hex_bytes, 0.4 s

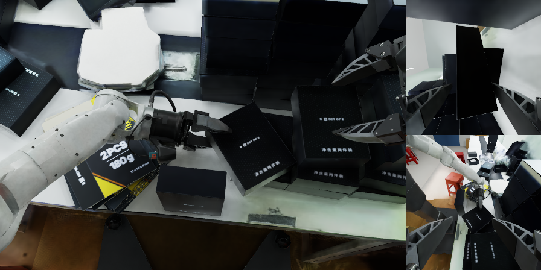R 207 440 242, -71 70 7, 10 0 99, 78. L 41 710 316, 97 22 -11, -22 97 2, 78. Camera 792, 0 91 41, 100 0 0

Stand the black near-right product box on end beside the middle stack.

80080080080080080000E8007FC7FF800800800839
